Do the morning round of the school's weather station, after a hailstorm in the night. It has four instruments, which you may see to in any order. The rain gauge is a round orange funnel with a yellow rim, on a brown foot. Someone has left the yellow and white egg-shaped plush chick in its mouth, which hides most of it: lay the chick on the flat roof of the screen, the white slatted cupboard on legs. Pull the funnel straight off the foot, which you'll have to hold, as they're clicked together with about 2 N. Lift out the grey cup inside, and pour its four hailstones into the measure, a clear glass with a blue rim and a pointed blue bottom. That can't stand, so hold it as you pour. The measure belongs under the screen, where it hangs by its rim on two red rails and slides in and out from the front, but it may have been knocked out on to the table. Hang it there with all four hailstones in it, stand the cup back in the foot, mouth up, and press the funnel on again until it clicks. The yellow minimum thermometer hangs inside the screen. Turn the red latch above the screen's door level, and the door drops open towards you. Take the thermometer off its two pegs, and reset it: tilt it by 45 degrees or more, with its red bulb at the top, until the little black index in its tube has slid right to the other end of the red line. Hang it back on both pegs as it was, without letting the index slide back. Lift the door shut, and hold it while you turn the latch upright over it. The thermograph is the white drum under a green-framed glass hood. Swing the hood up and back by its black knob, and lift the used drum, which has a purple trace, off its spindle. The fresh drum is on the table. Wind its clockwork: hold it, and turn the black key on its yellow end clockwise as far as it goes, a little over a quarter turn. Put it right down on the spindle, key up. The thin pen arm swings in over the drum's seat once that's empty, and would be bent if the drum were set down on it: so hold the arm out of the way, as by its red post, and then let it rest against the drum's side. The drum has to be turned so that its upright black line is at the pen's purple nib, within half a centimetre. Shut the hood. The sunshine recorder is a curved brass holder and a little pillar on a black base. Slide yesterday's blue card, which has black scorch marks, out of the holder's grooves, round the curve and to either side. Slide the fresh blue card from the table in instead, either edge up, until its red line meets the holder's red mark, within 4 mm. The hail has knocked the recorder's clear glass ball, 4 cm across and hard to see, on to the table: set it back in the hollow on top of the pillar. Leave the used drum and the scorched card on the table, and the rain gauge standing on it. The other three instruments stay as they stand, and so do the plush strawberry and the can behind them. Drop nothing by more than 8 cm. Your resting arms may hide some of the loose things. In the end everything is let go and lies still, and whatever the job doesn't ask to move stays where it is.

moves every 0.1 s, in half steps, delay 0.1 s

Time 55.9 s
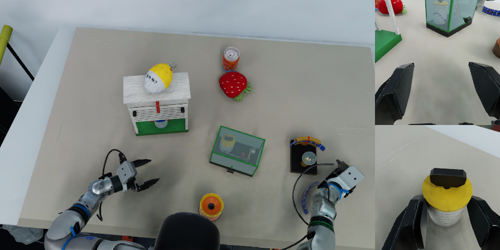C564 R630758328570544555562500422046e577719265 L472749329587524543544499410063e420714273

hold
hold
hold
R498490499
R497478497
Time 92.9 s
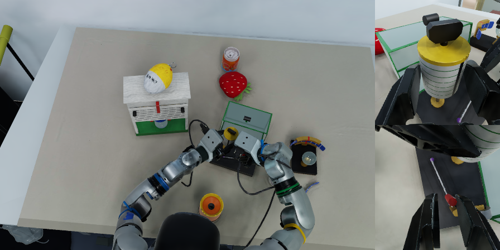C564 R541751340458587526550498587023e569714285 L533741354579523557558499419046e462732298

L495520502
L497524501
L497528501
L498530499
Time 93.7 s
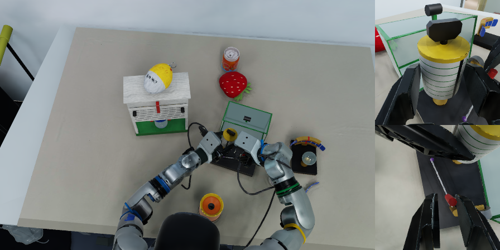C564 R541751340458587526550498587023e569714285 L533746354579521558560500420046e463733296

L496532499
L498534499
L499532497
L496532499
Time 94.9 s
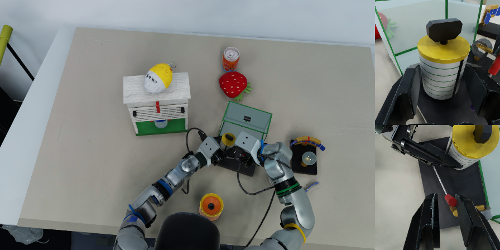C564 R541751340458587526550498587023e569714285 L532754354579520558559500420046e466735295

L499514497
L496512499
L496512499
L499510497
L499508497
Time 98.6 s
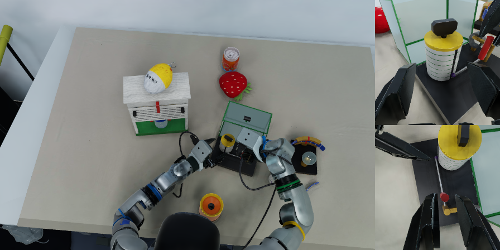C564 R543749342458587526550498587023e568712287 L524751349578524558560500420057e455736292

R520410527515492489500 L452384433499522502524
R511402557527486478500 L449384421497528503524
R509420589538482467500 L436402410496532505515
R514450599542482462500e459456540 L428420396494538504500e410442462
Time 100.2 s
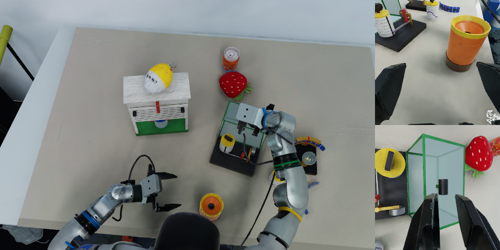C564 R547729363475583549530458586023e561699296 L491742310593533515516499401081e420720268

L497502501
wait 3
R499506504
R498514506502502501500
R495526513
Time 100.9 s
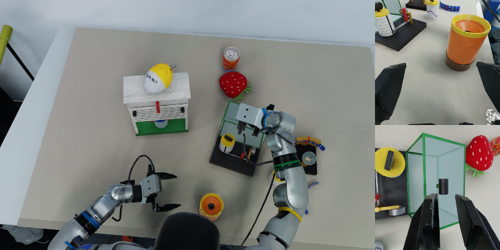C564 R548730364475583550530458586023e561700296 L491742310593534515516499401081e420720268

R489534517502502501500
R487528518
R495524513
R499512508
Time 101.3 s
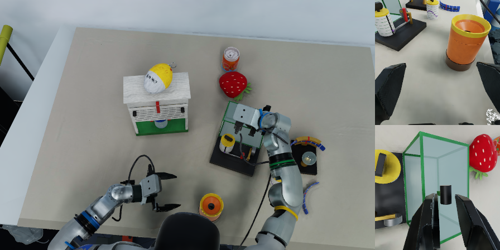C564 R546735366475583551532458585023e559702297 L491742310593534515516499401081e420720268

R499506504
hold
R496500500
R496500500
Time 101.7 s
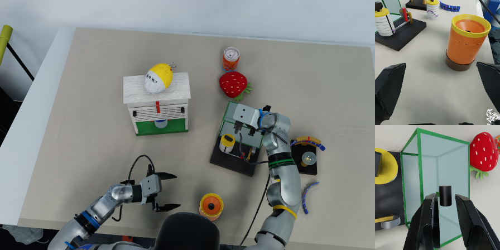C564 R547736367476583551532457585023e558702297 L491742310593534515516499401081e420720268

R496502500
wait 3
R497498497502500501500
R495496492506498500500
R493492480512498502500
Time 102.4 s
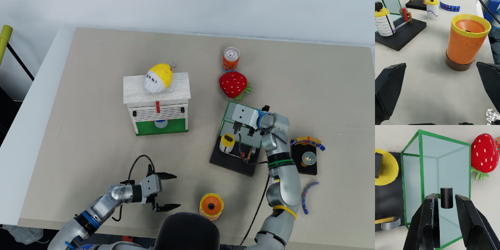C564 R546736366476583551531457585023e559703297 L491742310593534515516499401081e420720268

R489484472519496505500
R476484450527492508500
R466484436534488513500
R461490428536484511500
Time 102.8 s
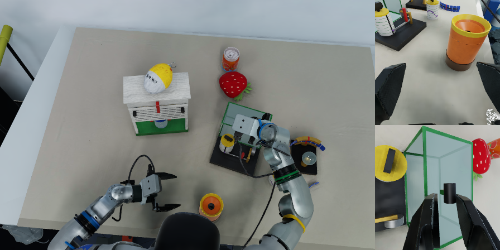C564 R546736361475575561529446579023e567708289 L491742310593534515516499401081e420720268

R458492429538482512500
R460502431539480510500
R461506432539480510500
R465510440541480509500
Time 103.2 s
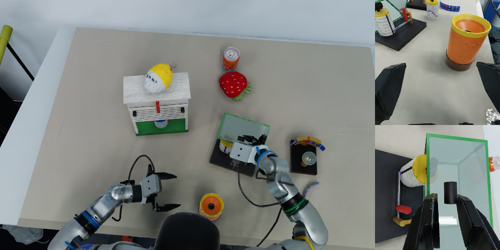C564 R540739348465560572524432569023e575715274 L491742310593534515516499401081e420720268

R469514446543480505500
R474520454546478502500
R478526456547478500500
R483540460543476499500
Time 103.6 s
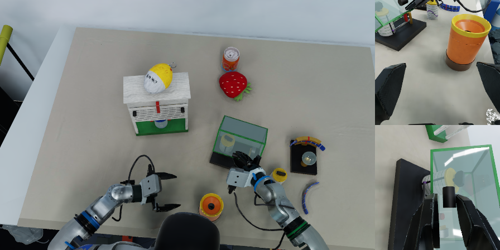C564 R535744338454542579520419555023e577720262 L491742310593534515516499401081e420720268

R486554463539476498500
R487550472533480497500
R492548476524484498500
R498534482515488499500
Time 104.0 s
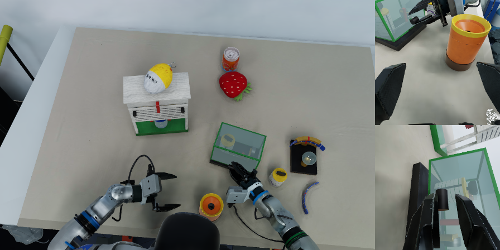C564 R533752333445524580514408537023e576724257 L491742310593534515516499401081e420720268

R500526487509492499500
R501512492
R501504496
R501502496
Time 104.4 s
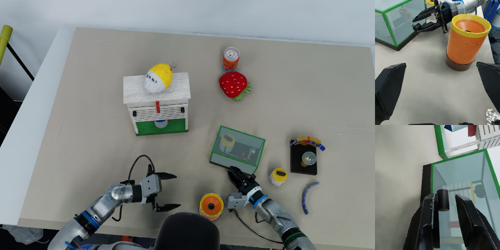C564 R532756331441519578511406532023e574726257 L491742310593534515516499401081e420720268

R503502497
R503502497
R503502497
R503502497
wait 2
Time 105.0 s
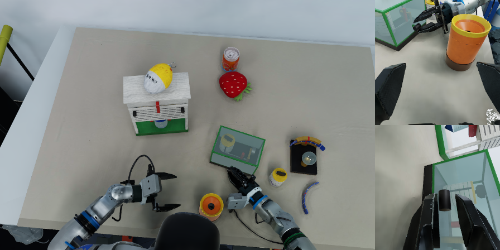C564 R532756331441520578511406532023e575726257 L491742310593534515516499401081e420720268

hold
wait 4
R507498492 L526504482500518500500
R515496482 L555506463501536498500
R519486456494500504500 L575514447498548499500
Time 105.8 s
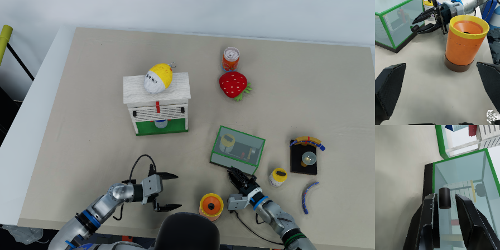C564 R533756330442520579511406532023e575725256 L494741309594533510511500401081e421721270

R518474434490498509500 L576522439495552502500
R496458407474494524500 L548522456494534504500
R474446392461492537500 L520518475494516504500
R459448393448492547540 L502512490495504502500
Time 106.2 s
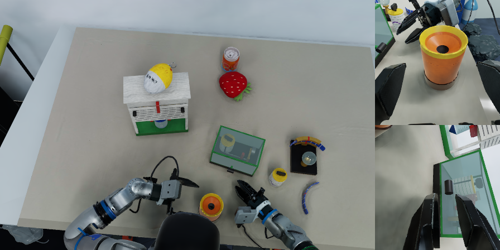C564 R537753316440526575516411543023e579716248 L505743302593533487486501401081e427727278

R456456402445492550540 L502502494
R459472421445492550540 L501500496
R465488429441492548527 L503500497
R469510446439492550514 L503500497
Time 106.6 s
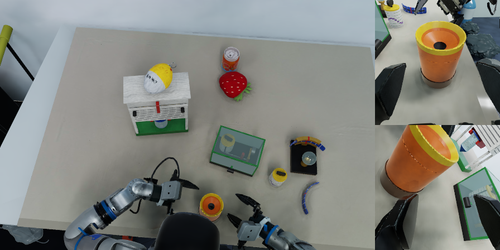C564 R530747300429532563533436570072e581703244 L505744301593534486485499401081e427727278

R474526454435492548505
R483544477436492546500
R487558489436492544500
R492558499448496536500e485572505
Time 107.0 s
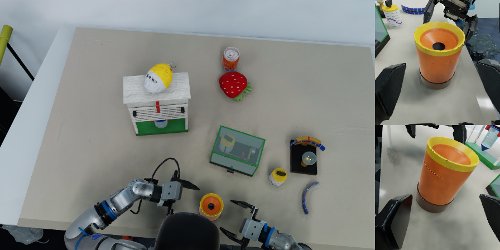C564 R525751295417529547540474588081e581707245 L505744301593533485485499401081e427727278

R496554499457496524500
R501536496474498512500
R503518497488498504500
R501510492493500502500
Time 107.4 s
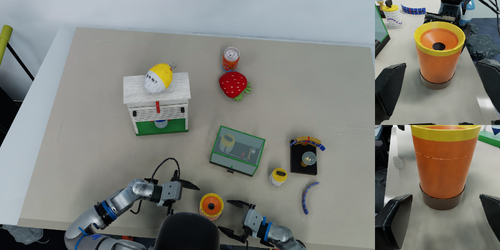C564 R525757296412526540541497591081e579716246 L505744301593533485485499401081e427727278

R498506493
R498506493
R498506493
R498504495
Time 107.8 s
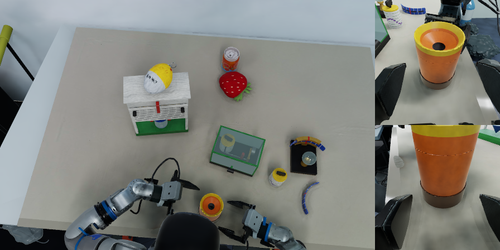C564 R525758295412526540541499591081e579717246 L505744301593533485485499401081e427727278

R500502496
R499502497
hold
hold
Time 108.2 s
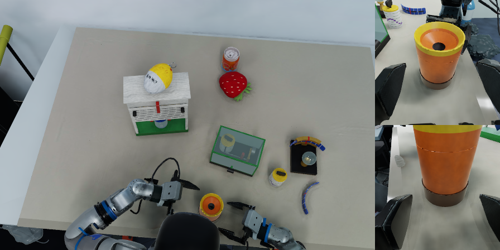C564 R525759295412527539541500591081e579717246 L505744301593533485485499401081e428727278

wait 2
R494502504 L506502500
R489504507 L513504499
R476512512499498497500 L527512497
R468516516 L536520494
R460518517 L543524493
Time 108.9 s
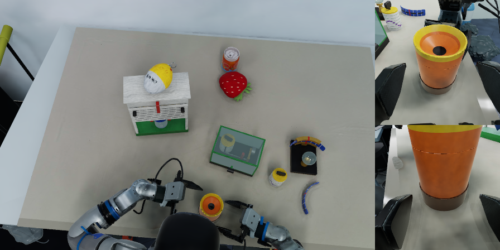C564 R522759297412526540541501591081e578719247 L508744300593532485484499401081e430729279

R458518514 L543526493
R466514511 L534522494
R474510505 L526518495
R486506503501498498480 L511512498500498504479
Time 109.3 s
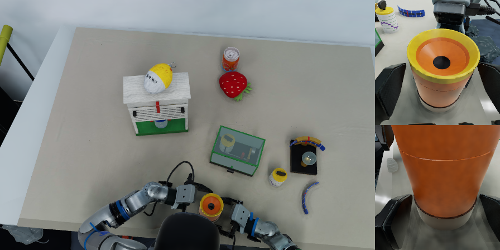C564 R516762299412527539541501591081e576723249 L515747299593532485484499401081e434733281

R491502501501498498480 L504506500501500503479
R497500501501498498488 L501502498501500503487
R498500499501498498492 L501500498500500500493
R498500499501498498492 L501500498499500502493
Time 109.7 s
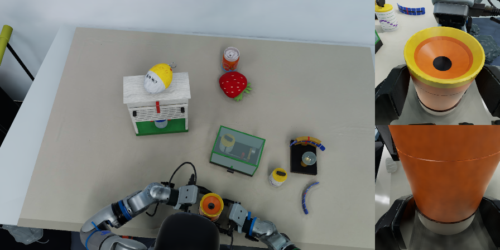C564 R515762300412527539541502591071e576724250 L517748299593534485485499401068e435733281

R498500499501500498492 L499500497500500500493
hold
hold
hold
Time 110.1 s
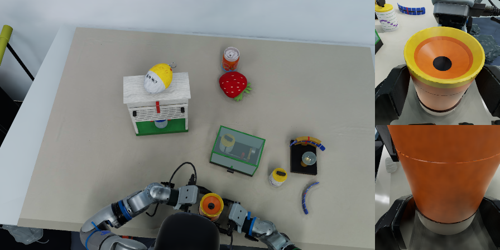C564 R515762300412527539541501591071e576724250 L517748299593534485485499401068e435733281

hold
L501498498
L500496500
L500486500
L500476500
L502454501
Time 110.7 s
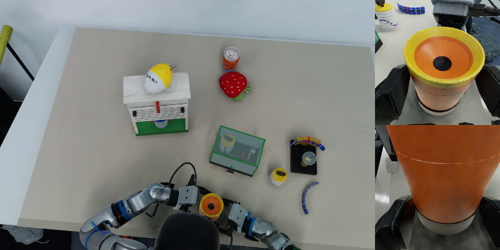C564 R515762299412528539541501591071e576724250 L516748299593535485485499401068e435733282

L504434501
L504418501
L499424502
L499438502
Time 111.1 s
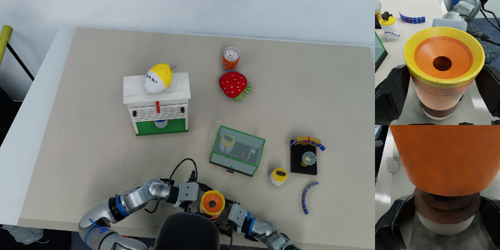C564 R515762299412528538540501592071e576724250 L517738299593534485484500401068e435730285

L499454502
L499476502
L500486504
L500492504
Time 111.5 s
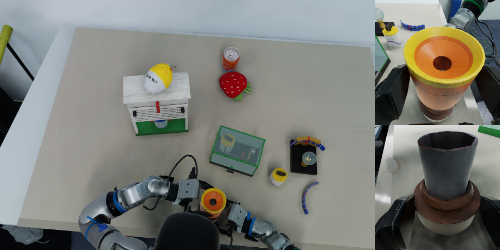C564 R515762299412528538540501592071e576724250 L516731298593534484484499401068e435727289

L500494506
L500494506
L500494506
L500494504
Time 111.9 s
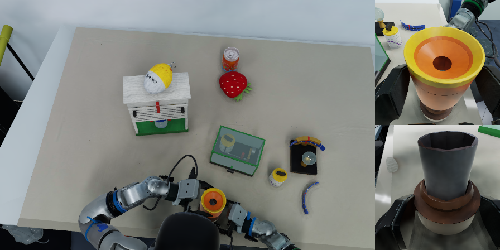C564 R515762299412528538540501592071e576724250 L516731298593534485484499401068e435727289

L500496504
L500498504
hold
hold
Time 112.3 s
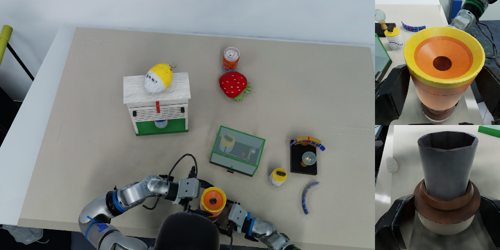C564 R515762299412528538540501592071e576724250 L516731299593534485484499401068e435727289

hold
hold
R502500501500500500514 L484496513500494500490
R500500500500500500512 L470492529500488500490
R500498500502500501509 L433486558500476500490
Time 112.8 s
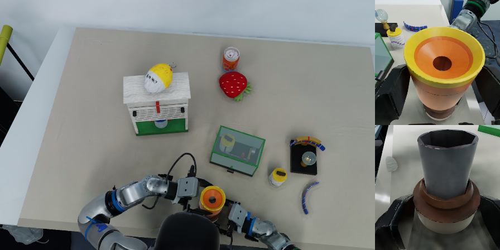C564 R515763299412528539541501591076e576724250 L515730301593534487487499401068e433726288

R497496501 L408480579500466500490
R515478493 L383482589501458498490
R533460485502498501500 L378480587504456495490
R535420487500486496480 L368490579504454495490
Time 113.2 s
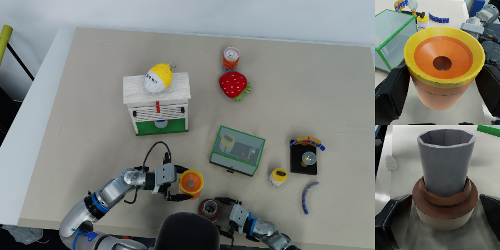C564 R517762299413529539541501591081e577722250 L498730313593536506508497400068e424720279

R520388497498474493480 L364494573508452496490
R509424499496472492488 L358506560508452496490
R503474499495476496500 L353514550509450499490
R503504499496486499500 L351530534508452501490
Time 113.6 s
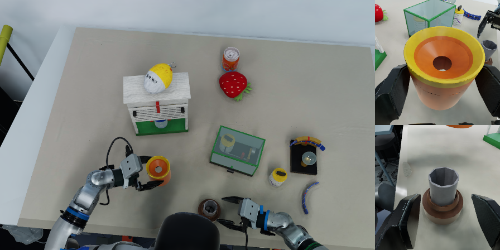C564 R521749297410534526528499596062e582708251 L475732324588534532536496407068e419718266

R506506502 L351540521507452503490
R504502501 L353552505506454502490
R503500503 L355562493503456503490
R503500503 L380566485500464504490
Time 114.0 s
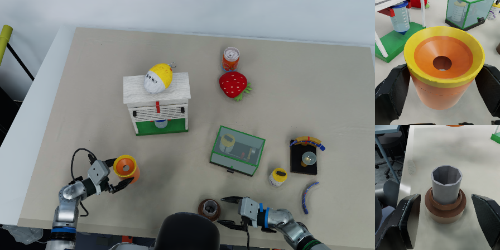C564 R521749297409535522523500597062e581710252 L450740326576532557561498421067e420722255

L402566482500472504490
L444558485499484504490
L472552489497492503490
L493540491
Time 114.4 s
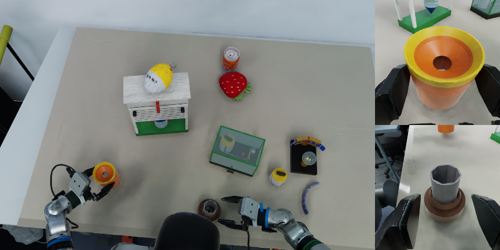C564 R522749297409535522524500597062e581710252 L435750325565532569573499431067e423727252

L497532490
L499520491
L501512492
L500508494497502501515
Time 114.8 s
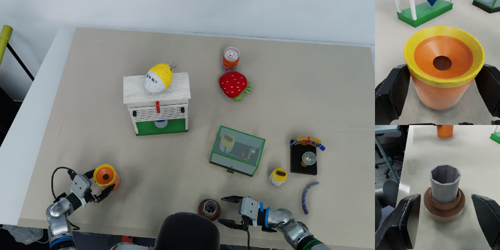C564 R522749297409535522524500597062e581709252 L435754325565532569573499432067e424728253

L500506494497502501515
L500508494497502501512
L499510491
L498508493
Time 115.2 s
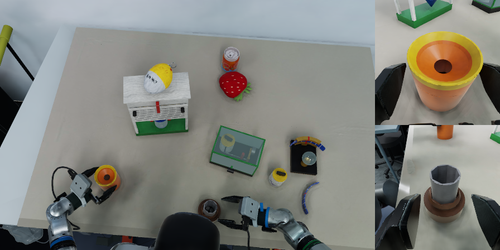C564 R522749297409535522524500597062e581709252 L435754325565532569572500431081e424729253

L498504495
hold
hold
hold
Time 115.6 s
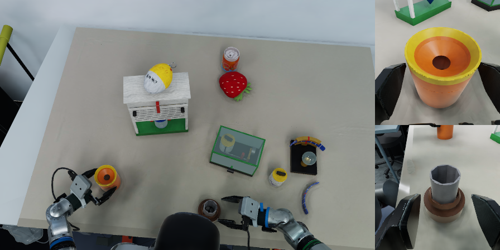C564 R522749297409535522524500597062e581709252 L435755324565533568572499431081e424728252

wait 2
L494494493
L488488487
L473470475
L463454467
L474438479505494498500
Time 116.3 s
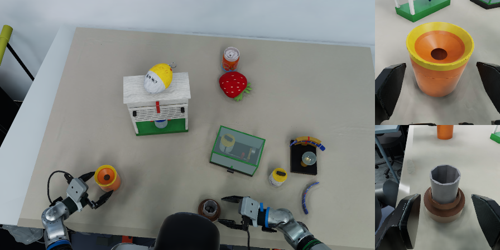C564 R522749297409535522524500597062e581709252 L432753320565535567572498431081e423726250

L493430497508490496500
L538424542510480495477
L570422575512470496477
L596434596513464494485
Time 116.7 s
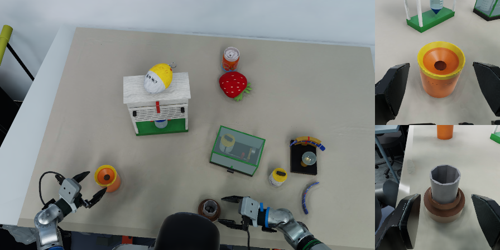C564 R522749297409535522524500597062e581709252 L432743321559532574578499438067e422722246

L602450598513462494500
L606476599511462493500
L607498596506462496500
L606526593504460495500
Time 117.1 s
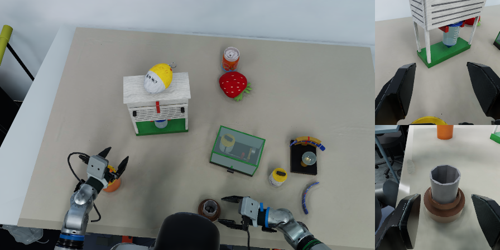C564 R522749297409535522524500597062e581709252 L449733340541522588591501458058e424727255

L606548589503460497500
L600570587503462499500
L594580585503464503500
L572568563504474506500
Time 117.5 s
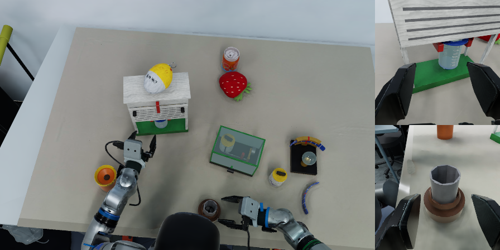C564 R522749297409535522524500597062e581709252 L467740357520517596598497480058e436738272

L554548544506482507500
L528520521506492507500
L519502511
L511488504
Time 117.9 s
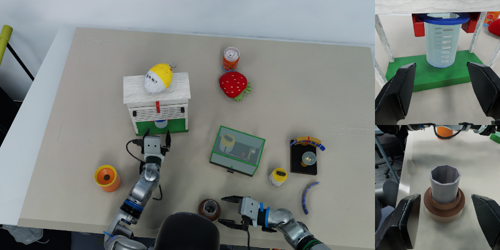C564 R522749297409535522524500597062e581709252 L474750364509517598600499491058e448743279

L511484504
L514482503504502500500
L514482503
L512486502
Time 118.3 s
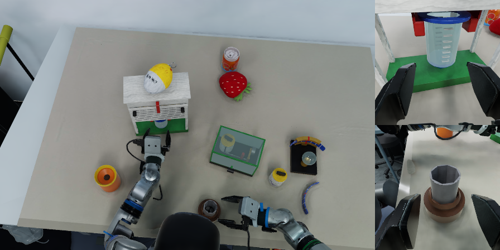C564 R522749297409535522524500597062e581709252 L474749364508517598600500492058e449743279

L508492501
L504496501
L504498501
hold
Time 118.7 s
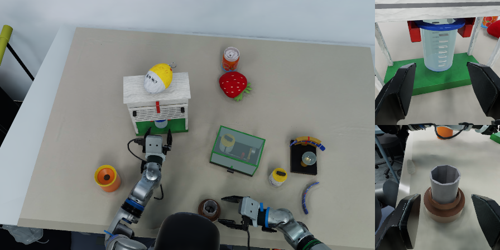C564 R522749297409535522524500597062e581710252 L475748364509516598600500491058e449742279

hold
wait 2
R490502503 L498500510
R483506504 L499498521503500499500
R470512506 L497502537
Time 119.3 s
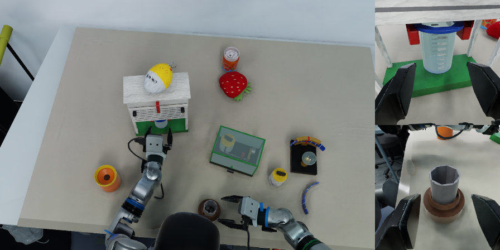C564 R521749298409535522524500597062e581710252 L476747365509515598600500491058e450742281

R460518504 L497506548
R461518502 L496508545
R468518501 L495510537
R482514497499500497469 L495508519497500501478
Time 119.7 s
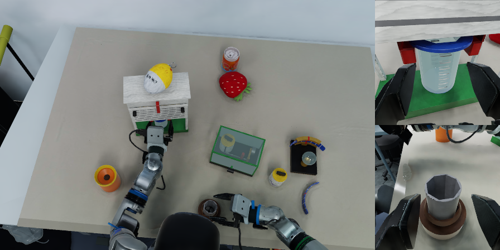C564 R516751300409534523524500597062e580714254 L476747373510514599600500490058e453740286

R491508496499500497469 L495506509500500500478
R496504494498498499480 L497502501500500500487
R498504495498498499492 L497500501500500500493
R498504495500498500492 L497500501500498500493
